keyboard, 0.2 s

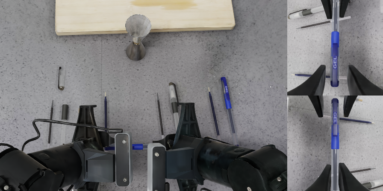R 66 647 112, -48 83 29, -3 -34 94, 9. L -18 648 108, 47 83 31, 2 34 -94, 25. Camera 718, 5 95 30, 100 -6 0

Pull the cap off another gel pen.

R> x9 L> x25
